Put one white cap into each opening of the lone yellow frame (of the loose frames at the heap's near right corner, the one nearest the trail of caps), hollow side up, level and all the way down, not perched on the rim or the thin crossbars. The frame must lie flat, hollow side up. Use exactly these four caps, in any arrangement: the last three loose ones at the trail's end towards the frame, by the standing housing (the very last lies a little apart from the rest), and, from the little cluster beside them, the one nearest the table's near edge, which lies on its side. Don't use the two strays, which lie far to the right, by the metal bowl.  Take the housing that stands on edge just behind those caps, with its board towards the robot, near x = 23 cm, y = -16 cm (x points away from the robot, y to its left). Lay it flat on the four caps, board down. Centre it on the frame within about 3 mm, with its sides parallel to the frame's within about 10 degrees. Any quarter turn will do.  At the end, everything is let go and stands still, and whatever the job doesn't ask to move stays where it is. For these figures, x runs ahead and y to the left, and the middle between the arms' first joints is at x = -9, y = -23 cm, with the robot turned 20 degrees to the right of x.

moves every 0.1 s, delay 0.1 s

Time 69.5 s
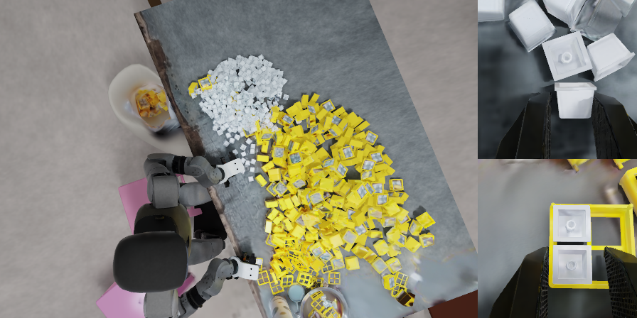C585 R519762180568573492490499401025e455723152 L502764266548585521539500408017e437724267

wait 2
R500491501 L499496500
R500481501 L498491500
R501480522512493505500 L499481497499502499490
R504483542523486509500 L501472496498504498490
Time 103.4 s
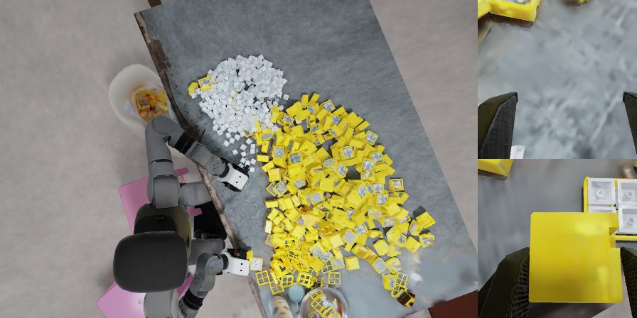C585 R511753186568573493491499400040e458720149 L509749250560572464450499414051e447700291

hold
hold
hold
hold
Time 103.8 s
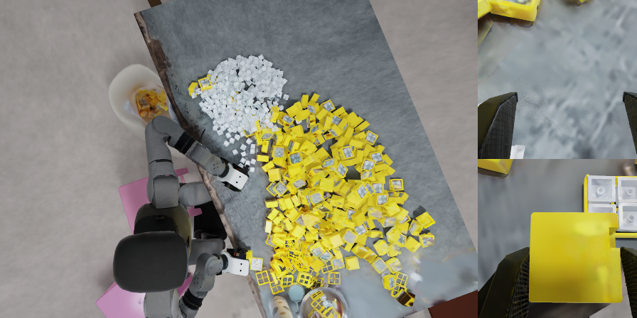C585 R511753186568573493490500400040e458720149 L509749250560572464450499414051e447699291

hold
hold
hold
R504501496
R508502493
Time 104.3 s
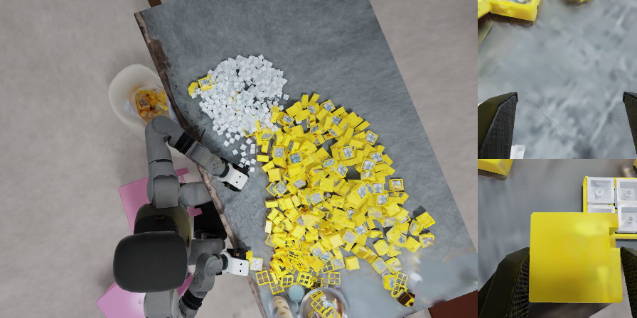C585 R511753186568573493490499400040e458720148 L509749250560572464450499414051e447699291

R516504485
R522506480
R523508479500501502500
R520511482
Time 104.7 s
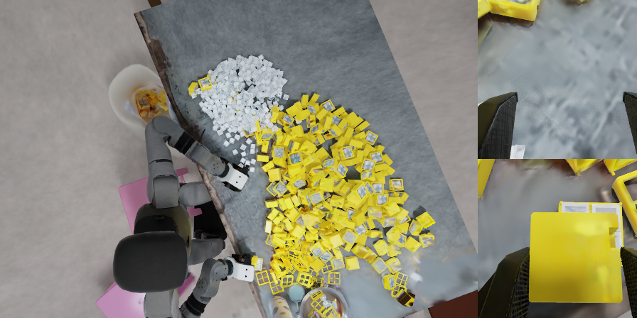C585 R516754181569572492490498400040e459718146 L509749250560572464450499414051e447699291

R513512490
R506511494
R504506498
R503502500
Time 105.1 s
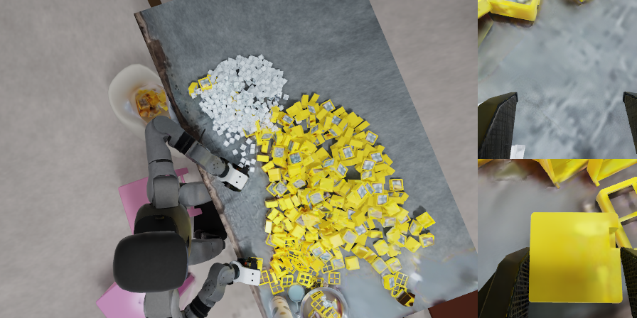C585 R520758177567574492490499401040e461717145 L509750250560572464450499414051e447699291

R502501500
hold
hold
hold
hold
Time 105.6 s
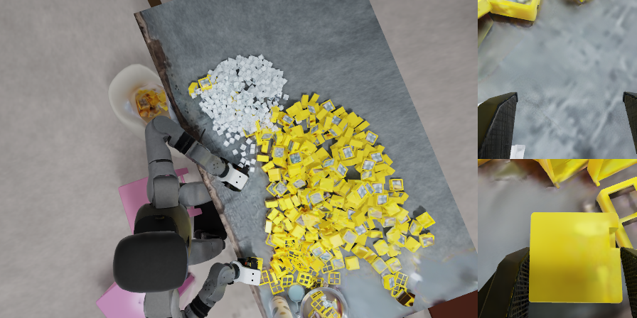C585 R520759177567574492490499401040e461717145 L509750250560572464450499414051e447699291

hold
hold
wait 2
R500500500500500500515
R500500500500500500515
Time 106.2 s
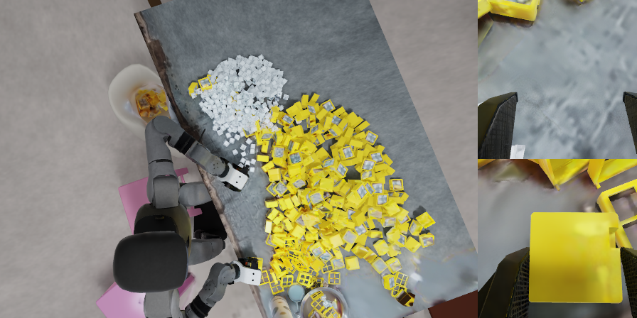C585 R520758177567574492490499401042e461717145 L509750250560572464450499414051e447699291

R500500500500500500511
hold
hold
hold
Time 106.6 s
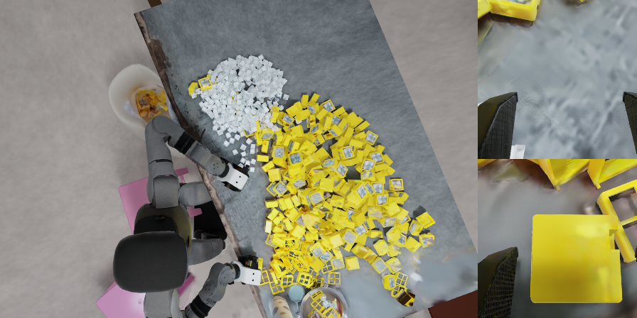C585 R520758177567574492490499401055e461717145 L509750250560572464450499414051e447699291

hold
R500490500
R499481500
R487471502500499497500
R475468504500499495500
R475473504500499495500
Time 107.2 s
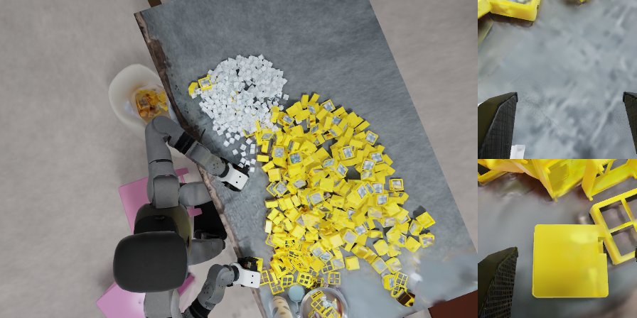C585 R517751177569572492490498401055e460715143 L509750250560572464450499414051e447699291

R482479504500500495500
R491489501500500497500
R494496500
R497499500
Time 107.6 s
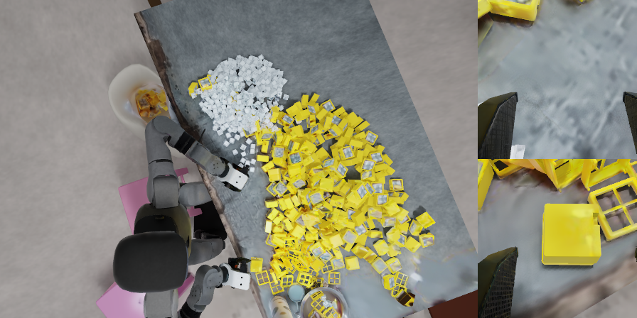C585 R513746178572568492489499401055e457714142 L509750250560572464450499414051e447699291

R497501500
R497501500
R497501500
R498501500
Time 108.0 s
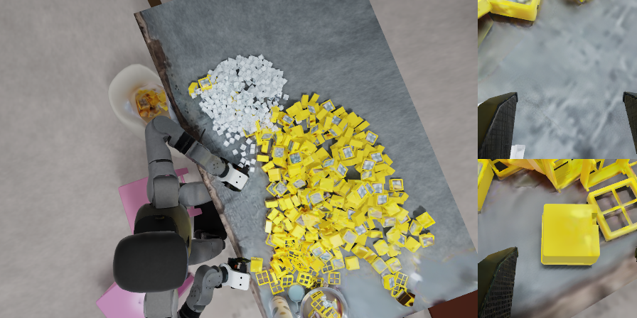C585 R513745178573568492490499401055e457714142 L509750250560572464450499414051e447699291

hold
hold
hold
hold
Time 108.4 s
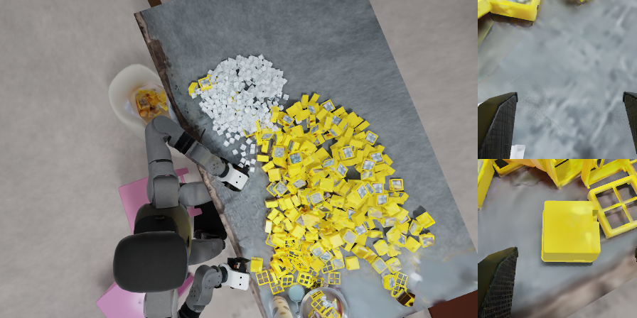C585 R512746178572569492490499401055e456714142 L509750250560572464450499414051e447699291

hold
hold
hold
hold
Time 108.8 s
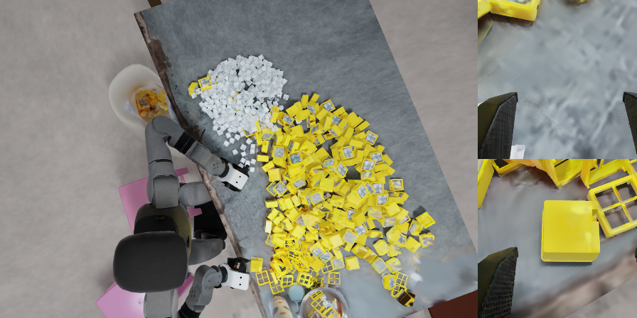C585 R512746178572569492490499401055e456714142 L509750250560572464450499414051e447699291

hold
hold
hold
hold
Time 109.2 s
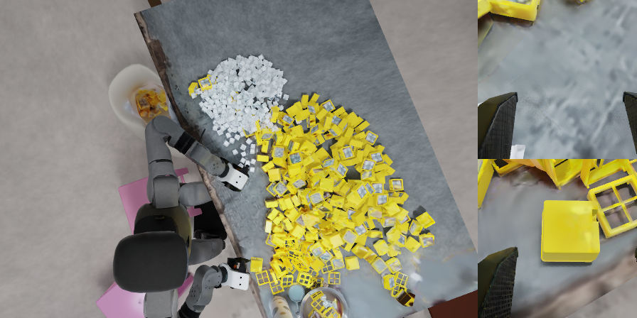C585 R512746178572569492490499401055e456714142 L509750250560572464450499414051e447699291

done
